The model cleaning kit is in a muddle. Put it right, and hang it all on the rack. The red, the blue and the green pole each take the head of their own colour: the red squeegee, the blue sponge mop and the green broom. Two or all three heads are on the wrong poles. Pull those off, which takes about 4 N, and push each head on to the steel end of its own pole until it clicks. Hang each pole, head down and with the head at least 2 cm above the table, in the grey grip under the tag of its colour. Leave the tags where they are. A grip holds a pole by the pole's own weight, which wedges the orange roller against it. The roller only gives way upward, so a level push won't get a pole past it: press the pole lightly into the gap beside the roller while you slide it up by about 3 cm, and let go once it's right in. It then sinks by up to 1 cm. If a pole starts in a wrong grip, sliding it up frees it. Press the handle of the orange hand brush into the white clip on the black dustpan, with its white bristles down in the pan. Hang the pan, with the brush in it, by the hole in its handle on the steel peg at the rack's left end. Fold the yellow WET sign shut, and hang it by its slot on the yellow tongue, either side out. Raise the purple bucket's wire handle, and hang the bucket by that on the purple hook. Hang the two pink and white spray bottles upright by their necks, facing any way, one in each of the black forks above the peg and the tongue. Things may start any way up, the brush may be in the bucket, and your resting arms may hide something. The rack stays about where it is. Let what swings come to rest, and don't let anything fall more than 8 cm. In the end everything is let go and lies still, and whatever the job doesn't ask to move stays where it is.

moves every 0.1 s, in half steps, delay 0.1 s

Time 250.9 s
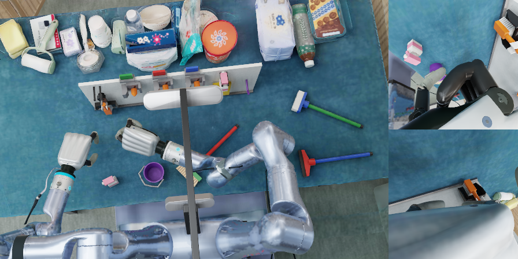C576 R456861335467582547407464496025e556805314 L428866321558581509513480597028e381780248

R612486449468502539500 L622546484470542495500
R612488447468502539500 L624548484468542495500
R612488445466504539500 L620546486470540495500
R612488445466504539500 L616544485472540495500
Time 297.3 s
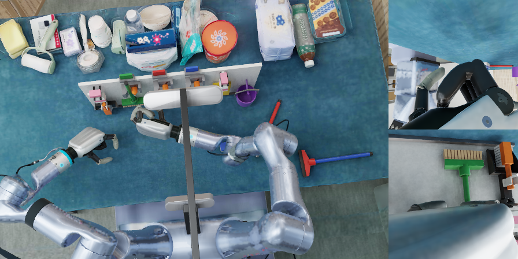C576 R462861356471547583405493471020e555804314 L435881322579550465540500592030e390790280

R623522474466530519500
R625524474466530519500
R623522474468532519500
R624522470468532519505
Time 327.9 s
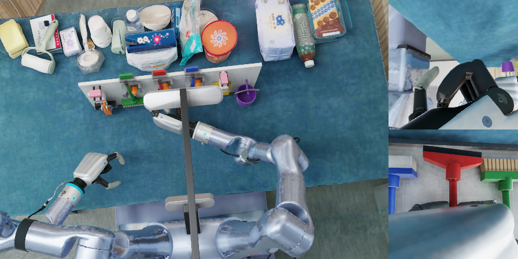C576 R476870364481541589402499479011e566816306 L442873305586550487515500599053e382783261

R498482516
R498486518
R499494510
R500498504
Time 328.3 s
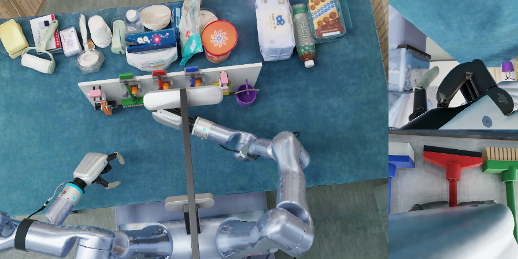C576 R476867367481541589402499479011e566814308 L442873305586550487515500599053e382783261

hold
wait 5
R502498502502500502515
R502500502502500500515
R502500502500500500511
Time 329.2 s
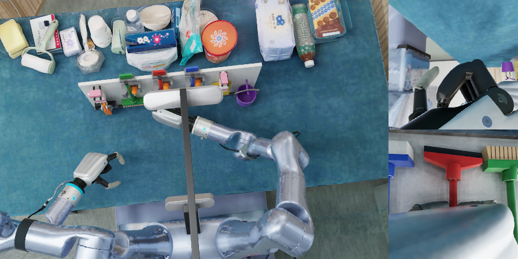C576 R476867367481541589402499479011e566814308 L442873305586550487515500599053e382783261

hold
R498502498
R500502498
hold
R503496486500500500508
R505490474500500500508
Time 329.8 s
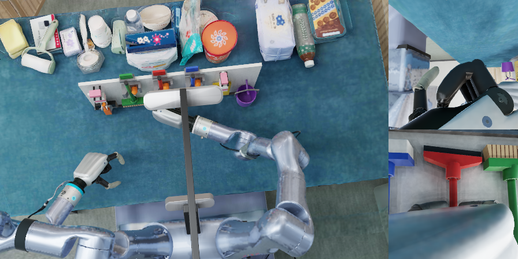C576 R476866367481540589402499479016e566814308 L442873305586550487515500599053e382783261

R509486467498502500506
R511484467
R527494469498502502506
R543502474498502502506
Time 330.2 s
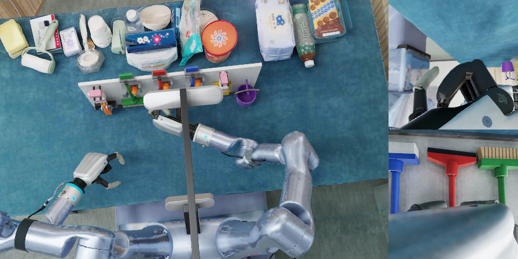C576 R477863360481540590402499479020e573813306 L442873305586550487515500599053e382783261

R578506460500504500510
R602506440500504500510
R617510431498504500512
R619508432500504500510
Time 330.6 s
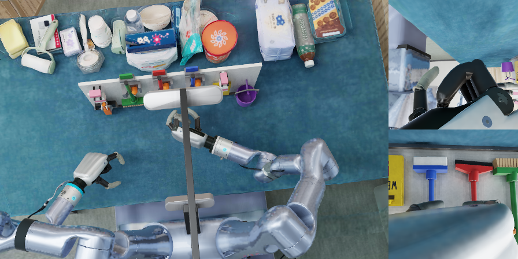C576 R494864350483540590402499481029e586811300 L442873305586550487515500599053e382783261

R619508432500506500512
R620508430500506500510
R620508430500504500513
R620508430498504500510
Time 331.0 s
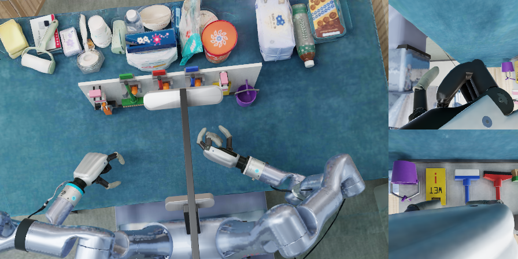C576 R515865338485540590401499484039e599808290 L442873305586550487515500599053e382783261

R617506431498506500512
R613506431500504500510
R586506448500504500508
R556504465500502498506
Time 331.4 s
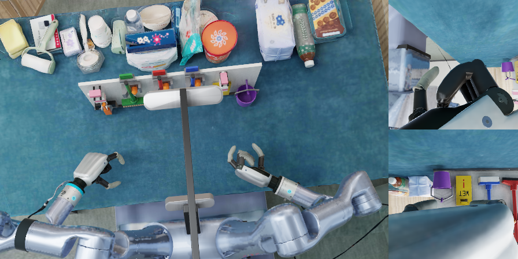C576 R541867322488540591401499488051e607806278 L442873305586550487515500599053e382783261

R526500484500502500505
R509500495
hold
hold
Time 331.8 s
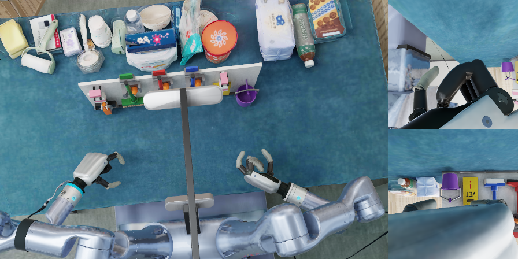C576 R547867319489540591401499488053e609805275 L442873305586550487515500599053e382783261

hold
hold
hold
hold
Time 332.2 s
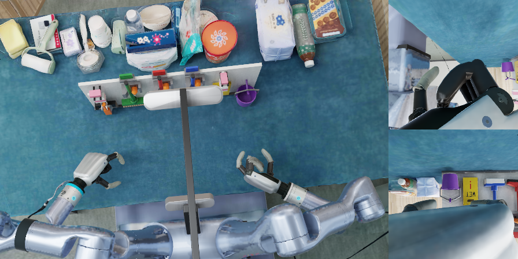C576 R547867319489541591401499489053e609805275 L442873305586550487515500599053e382783261

hold
hold
hold
hold
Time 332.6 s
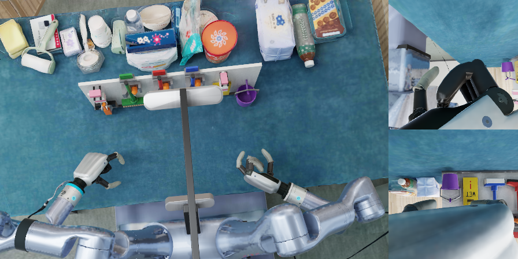C576 R547867319489541591401499489053e609805275 L442873305586550487515500599053e382783261

hold
hold
hold
hold
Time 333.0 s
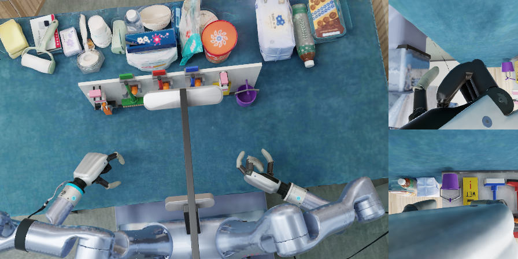C576 R547867319489541591401499489053e609805275 L442873305586550487515500599053e382783261

done
